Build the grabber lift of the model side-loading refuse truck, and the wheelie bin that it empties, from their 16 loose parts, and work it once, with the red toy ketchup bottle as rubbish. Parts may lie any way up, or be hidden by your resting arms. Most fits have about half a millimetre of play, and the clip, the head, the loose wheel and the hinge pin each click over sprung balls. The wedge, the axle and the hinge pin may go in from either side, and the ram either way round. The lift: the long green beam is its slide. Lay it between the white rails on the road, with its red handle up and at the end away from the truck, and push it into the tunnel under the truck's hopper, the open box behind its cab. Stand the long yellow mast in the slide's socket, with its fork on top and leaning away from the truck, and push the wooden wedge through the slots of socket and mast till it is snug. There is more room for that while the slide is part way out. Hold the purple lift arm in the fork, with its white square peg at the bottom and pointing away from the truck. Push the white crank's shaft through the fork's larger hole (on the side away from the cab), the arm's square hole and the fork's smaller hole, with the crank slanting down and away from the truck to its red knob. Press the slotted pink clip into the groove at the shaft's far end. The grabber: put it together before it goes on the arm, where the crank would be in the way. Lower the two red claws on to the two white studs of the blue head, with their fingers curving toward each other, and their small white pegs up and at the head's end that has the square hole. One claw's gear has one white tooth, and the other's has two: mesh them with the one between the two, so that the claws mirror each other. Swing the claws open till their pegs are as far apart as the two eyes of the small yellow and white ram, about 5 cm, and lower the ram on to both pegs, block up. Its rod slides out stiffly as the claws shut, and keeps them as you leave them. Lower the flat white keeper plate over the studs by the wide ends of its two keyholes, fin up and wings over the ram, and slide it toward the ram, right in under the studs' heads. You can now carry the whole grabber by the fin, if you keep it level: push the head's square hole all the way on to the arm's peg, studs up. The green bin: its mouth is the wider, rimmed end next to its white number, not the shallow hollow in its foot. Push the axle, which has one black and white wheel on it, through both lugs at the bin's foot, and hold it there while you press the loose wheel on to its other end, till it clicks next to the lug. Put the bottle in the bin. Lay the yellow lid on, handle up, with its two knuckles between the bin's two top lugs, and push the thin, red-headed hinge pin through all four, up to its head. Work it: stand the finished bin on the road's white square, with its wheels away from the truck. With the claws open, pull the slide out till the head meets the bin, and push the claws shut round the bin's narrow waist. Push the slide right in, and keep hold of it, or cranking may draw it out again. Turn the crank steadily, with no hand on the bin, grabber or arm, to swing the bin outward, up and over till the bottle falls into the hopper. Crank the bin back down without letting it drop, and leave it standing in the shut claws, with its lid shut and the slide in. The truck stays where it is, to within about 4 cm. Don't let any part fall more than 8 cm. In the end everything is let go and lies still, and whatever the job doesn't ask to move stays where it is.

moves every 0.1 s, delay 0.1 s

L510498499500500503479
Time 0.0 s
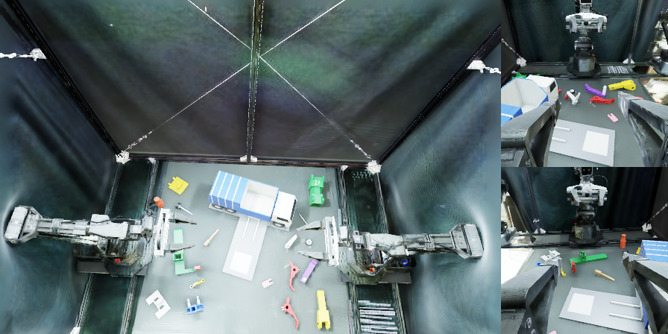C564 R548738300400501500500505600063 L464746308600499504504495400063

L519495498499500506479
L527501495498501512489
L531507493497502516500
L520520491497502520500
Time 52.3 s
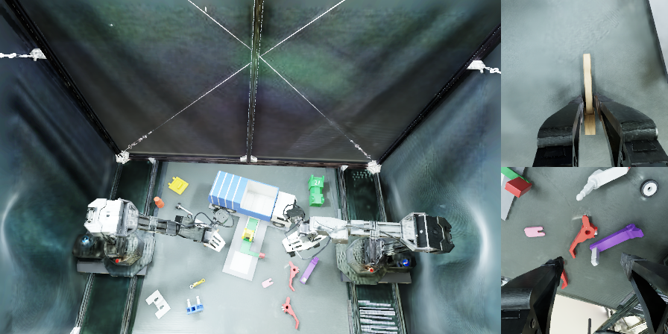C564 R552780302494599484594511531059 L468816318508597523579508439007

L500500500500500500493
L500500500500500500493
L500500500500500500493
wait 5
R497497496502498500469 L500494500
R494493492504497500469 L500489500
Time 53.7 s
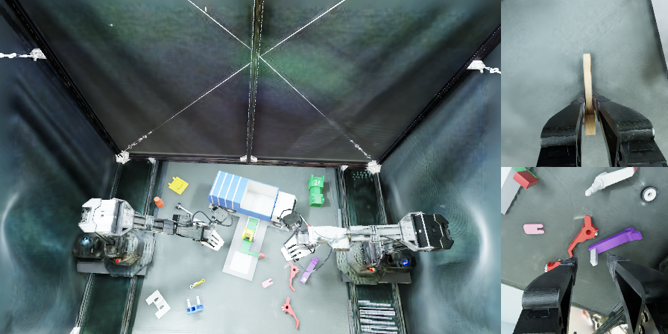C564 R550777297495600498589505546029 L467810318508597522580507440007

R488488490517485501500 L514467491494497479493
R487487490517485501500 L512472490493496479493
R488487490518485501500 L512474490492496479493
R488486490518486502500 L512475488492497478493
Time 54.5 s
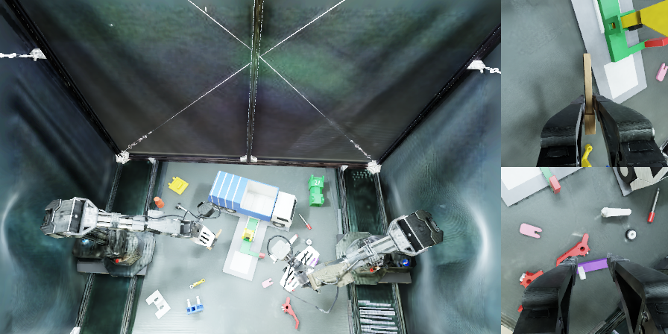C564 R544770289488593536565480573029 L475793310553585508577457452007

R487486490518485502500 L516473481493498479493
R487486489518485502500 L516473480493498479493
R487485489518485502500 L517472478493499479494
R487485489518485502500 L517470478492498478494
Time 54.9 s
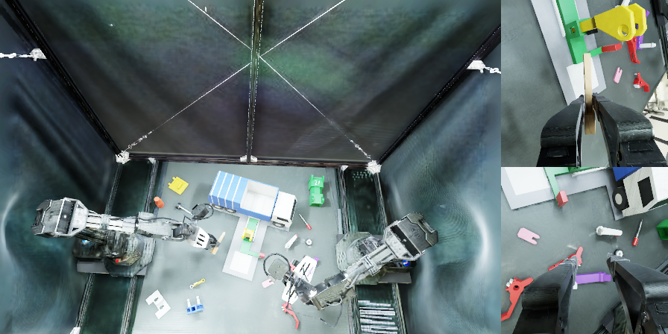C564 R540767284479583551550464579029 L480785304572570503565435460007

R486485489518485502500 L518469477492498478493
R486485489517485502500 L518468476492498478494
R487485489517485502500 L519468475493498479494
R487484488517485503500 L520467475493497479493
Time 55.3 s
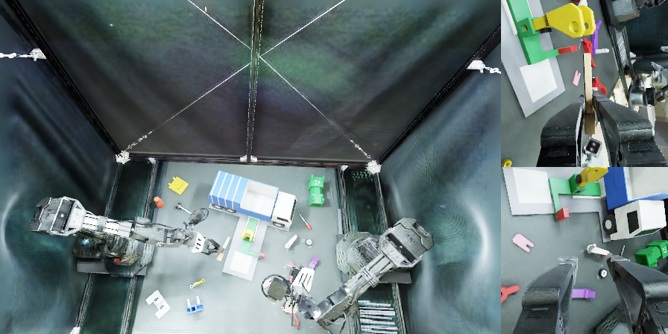C564 R537764280469572562534447578029 L486774297587549500547417470007

R487484489517486503500 L520469475493496480494
R487484488517486503500 L520470474493496481494
R490487492511490502500 L514478482496498487494
R490488492511490503500 L516474481496497486494
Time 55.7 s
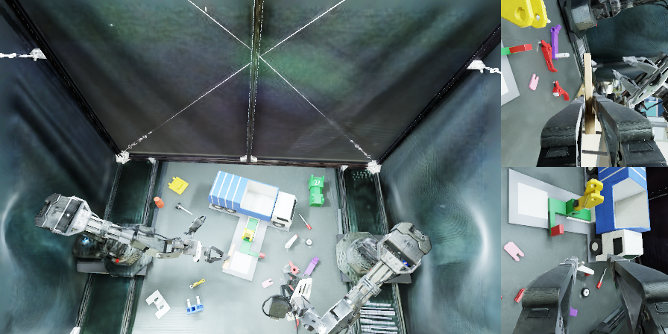C564 R534761276457560568521433572029 L491766288595530500529407479007

R489487492513489503500 L520470479495495484494
R491489493511491502500 L516474479496496486494
R492490492512490502500 L516473478496495486494
R491489492514489502500 L519470478495493484494
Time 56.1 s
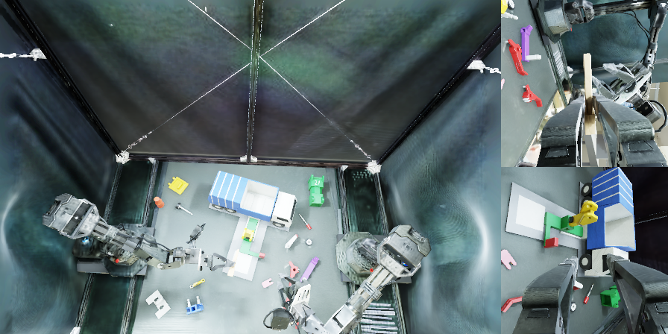C564 R531758273448550569513425565029 L497759283599516506516402488007

R493492494511491502500 L515475480497495487494
R493492494510491502500 L515474478497496488494
R491491493512490502500 L519471478496496488494
R492492494511491502500 L517473478497497489494
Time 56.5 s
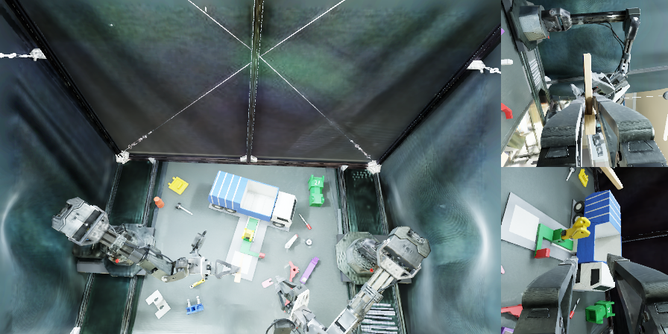C564 R528755270439541568506417555029 L503751277599502513503400494007

R492491492513489501500 L510481484499499493494
R490489491516487501500 L504489492500500496494
R489488489517485502500 L502492495
R488488489517484502500 L502494495
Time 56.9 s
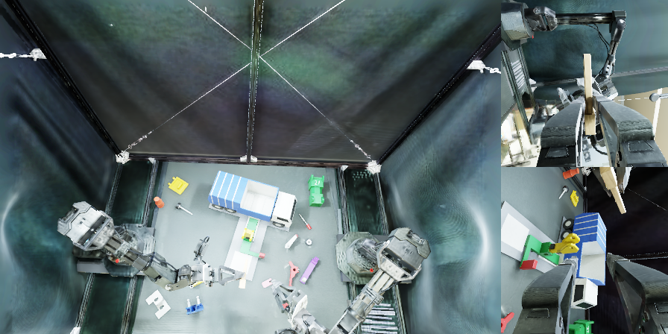C564 R525753267429530564498408540029 L505748274599498514498400496008

R488488489517484502500 L502493495
R488487489517484503500 L502493495
R488486490517484503500 L501495496
R488484491516485503500 L501497496
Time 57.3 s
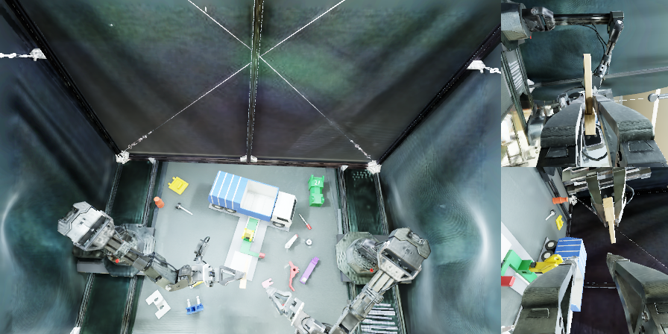C564 R521752263417518553491402518029 L505747274599496514497400496008

R492486496510491503500 L500498497
R492488500506495503500
R491488502504496503500
R491489503503497502500
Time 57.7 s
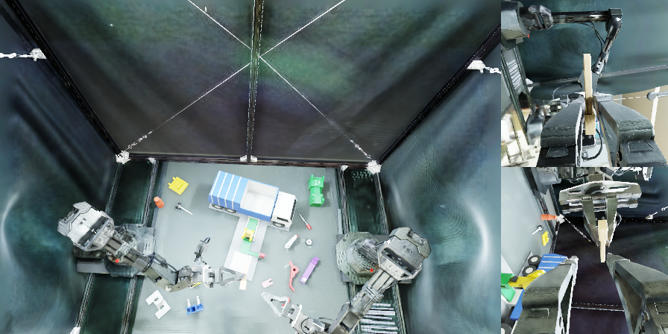C564 R518750260412512546490401506029 L505747273599496513497400495008

R492490503503497502500
R492489502503497502500
R492489502503497502500
R493490503502498503500
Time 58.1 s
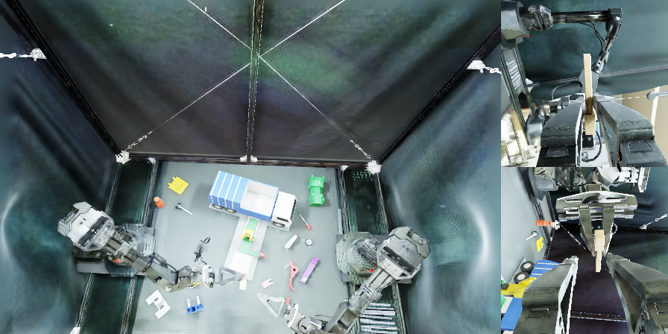C564 R515749260410511542489401501029 L505747273599496513496400495008

R496491504
R498492504
R499493504
R500494504
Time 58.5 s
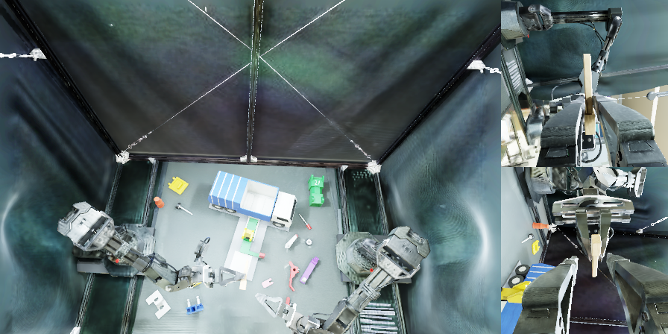C564 R514749260409509541490401500029 L505747273599496513496400495008

R500493504
R500493504
R500494504
R500495504
R500497502
hold
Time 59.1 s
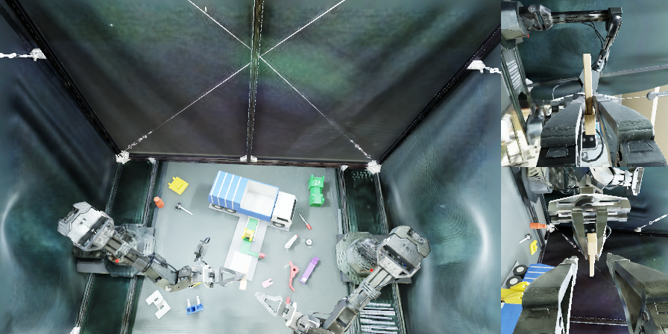C564 R514747261409508541491400500029 L505747273599496513496400495008

hold
hold
R496500503501500499500
R491500506503499499500
R485500508503499499500
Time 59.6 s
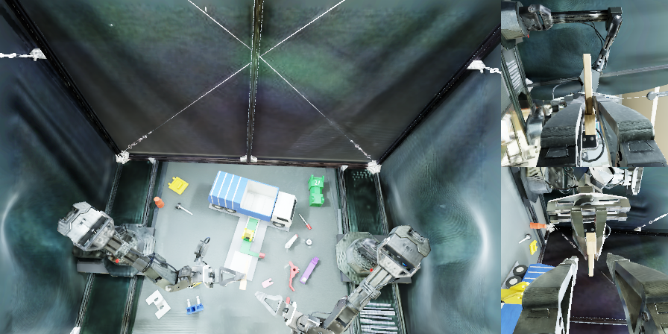C564 R513747262409508541491400500029 L505747273599496513496400495008

R483501507
R483502505
R488502501
R489502499
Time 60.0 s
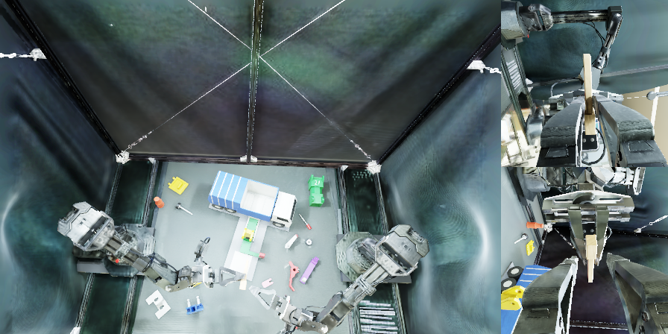C564 R509747265409508541491400499029 L505747273599496513496400495008

R489502498
R488502499
R488503500
R488502499
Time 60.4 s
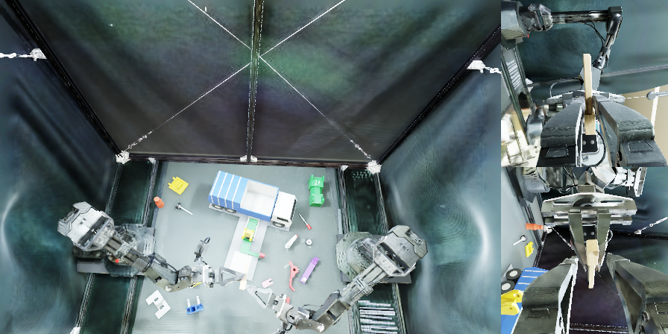C564 R506747266409508541491400498029 L505747273599496513496400495008

R488502499
R491502498
R494502498
R495501496
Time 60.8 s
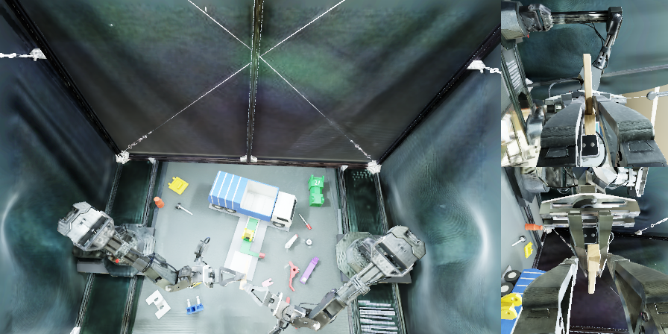C564 R504747267409508541491400498029 L505747273599496513496400495008

R496501496
R496501496
R496501496
R497501497
R498501498
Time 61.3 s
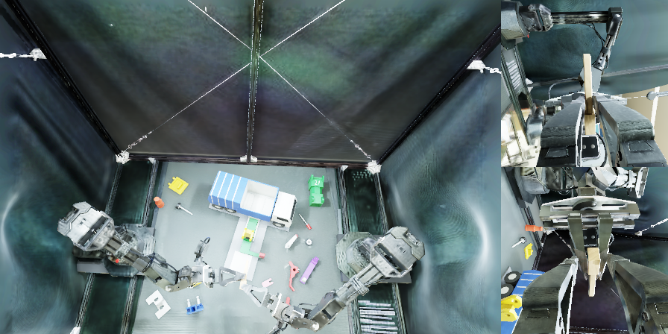C564 R504748266409508541491400498029 L505747273599496513496400495008

hold
hold
hold
R500500500500500500472
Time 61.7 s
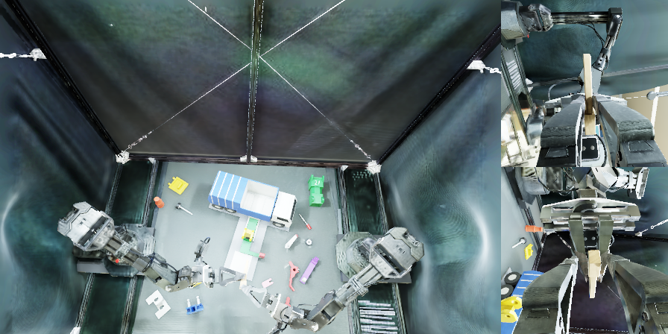C564 R503748266409508541490400498022 L505747273599496513496400495008

R500501500500500500472
R500501500500500500486
R500502500499500500490
R501502500499500500490
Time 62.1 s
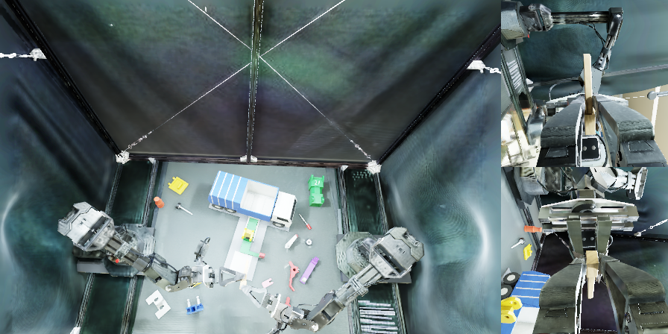C564 R503747266409508541491400498011 L505747273599496513497400495008

R500501501499500500490
R500502500
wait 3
L500499500500500500522
L500499500500500500522
L500500501500499500516
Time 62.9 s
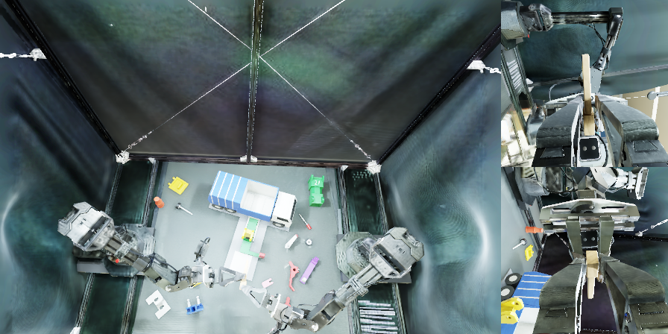C564 R503748266409508540491400499011 L505747273599496513497400495026

hold
R501499501
R501499501
R501499501
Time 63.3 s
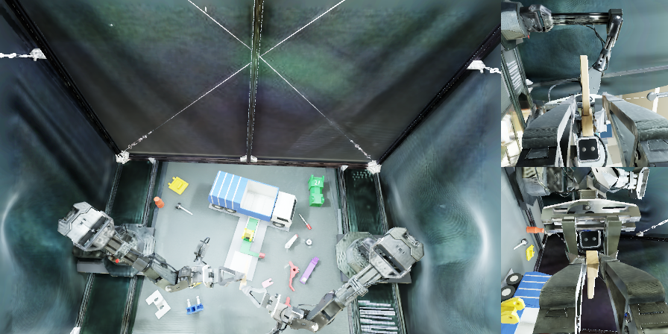C564 R503748266409508541490400499011 L505747273599496514497400495028

R501497500 L493501499
R500497500 L486501498
R500497500 L475503497
R500497500 L467505498
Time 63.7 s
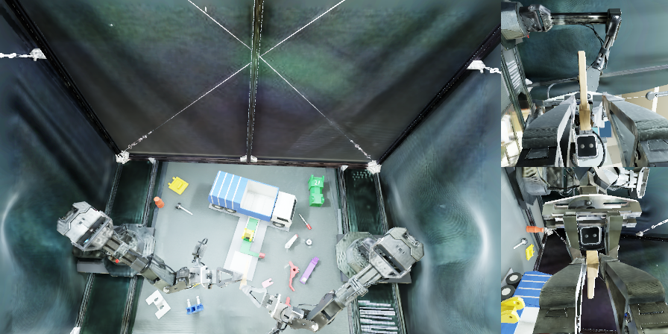C564 R503748266409508541490400499011 L501746272599495514496400495028

R504498505502501498490 L465509500505505505500
R508498510504501496490 L466512504509510510500
R512501514507501491490 L471516510512511513500
R513503516510502487490 L474519512514511514500
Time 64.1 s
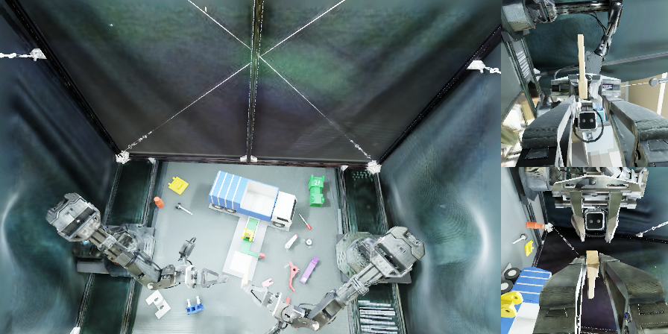C564 R505749268410511542484401493011 L490748272600503504503401487028

R513505517511502484490 L477522515515510514500
R513506516511501482490 L478524516516510514500
R513508516510500482490 L479526517517510513500
R513509516509499482490 L479527517517510513500
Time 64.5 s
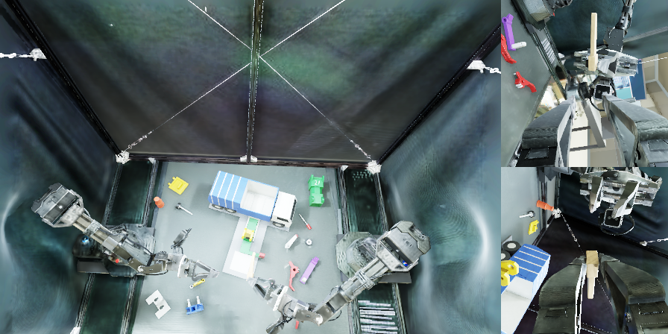C564 R510752274414524546463410478011 L482753277598517493514407467028

R513511516509498481490 L480528518517509514500
R513511516509498481490 L480528518518509514500
R513511516509497481490 L480528518517509514500
R513512515509496481490 L481529519517509514500
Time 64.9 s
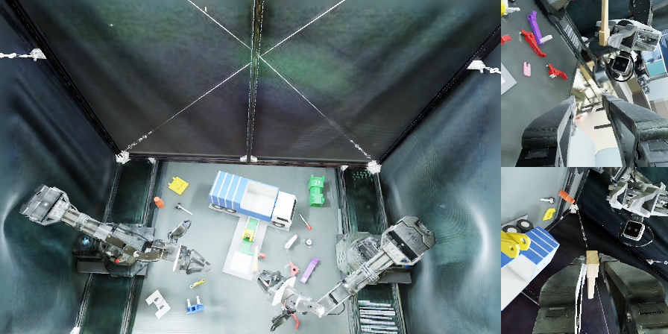C564 R515756280421538548443425465011 L475759283594532487520418446028

R513512515508495481490 L481528519516509515500
R513513515507495481490 L482529519516509515500
R513514514506494481490 L482527519515509515500
R513515515506493480490 L484524518514509516500
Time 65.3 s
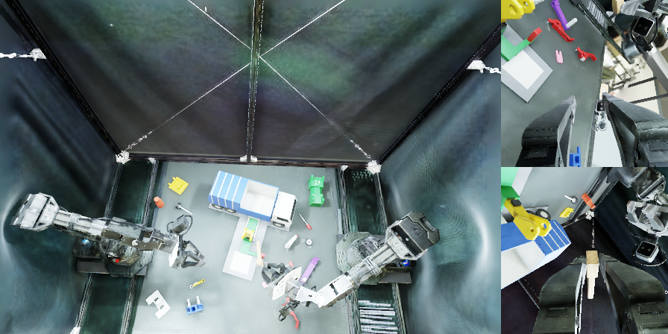C564 R520760286429551549430446454011 L468768290586549485524436427028

R513515515505491481490 L485521518512509516500
R514515514504491481490 L486520518512510517500
R514516514504490481490 L486520517510510518500
R514517514503489481490 L487520516508510519500
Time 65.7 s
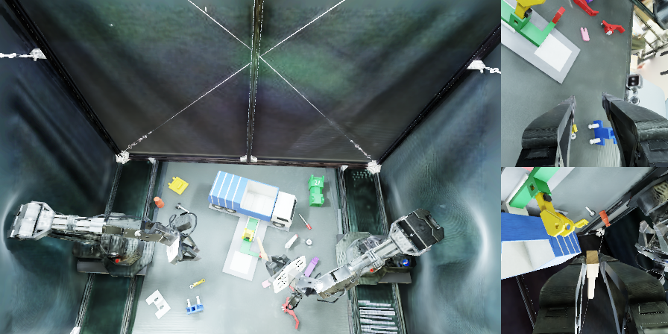C564 R525765292438564545425468442011 L463773296573566484523453415028

R514518514502488482490 L485522518505508519500
R514518515502488482490 L484524521503505519500
R514520515501487482490 L489516515501502513500
R514521515500487483490 L495508507499500506500
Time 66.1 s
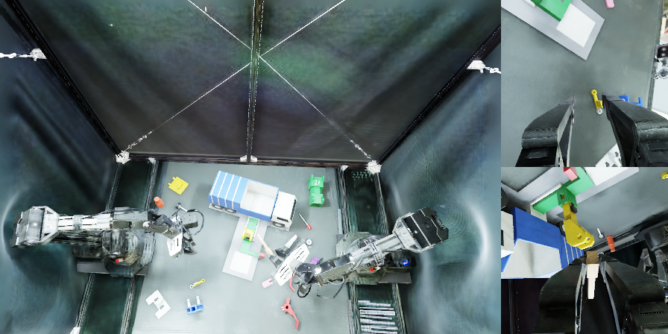C564 R531771298449576539430489430011 L458779303557580483524464410028

R514522514499486484490 L499504501
R514522514498486485490 L500503501
R513522513497486486490 L500503500
R513523513496485487490 L500503500498498502500
